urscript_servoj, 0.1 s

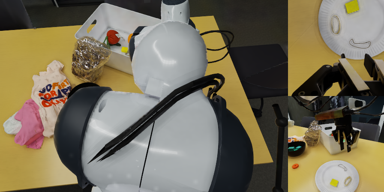R joints -8 -6 -17 -134 -14 130 0, 433 -242 152, -6 -17 -98, 28 94 -18, 37. Camera -7 -8 820, 47 -9 -88, -19 -98 0
servoj([-0.1364, -0.0994, -0.3037, -2.3445, -0.2471, 2.2605, -0.0065])
rq_move(146)

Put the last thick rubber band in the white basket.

servoj([-0.1900, -0.1043, -0.3495, -2.5036, -0.3660, 2.4571, -0.0545])
rq_move(145)
